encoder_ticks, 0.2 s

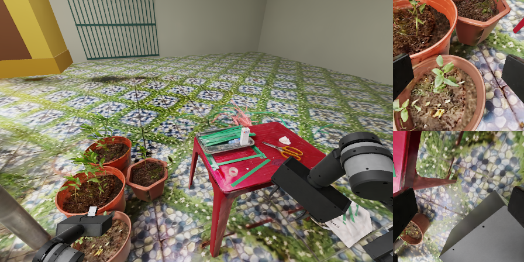R joints 156 -74 40 109 60 -120 -57, 457 -282 122, 24 6 -97, -75 -62 -22, 86. L joints -78 -90 105 -102 21 45 -22, 566 417 -119, 74 4 -67, 2 -100 -4, 86. Torso joints 240. Base. Head 0 34. Camera 142 2 609, 83 -1 -56, -1 -100 0
3827,1207,2503,3287,2735,682,1395,86,1162,1026,3238,884,2290,2562,1797,86,240,0,0,2048,2048,2431

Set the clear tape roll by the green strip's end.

3827,1207,2503,3287,2735,682,1395,86,1162,1026,3238,884,2290,2562,1797,86,240,8,-5,2060,2048,2431
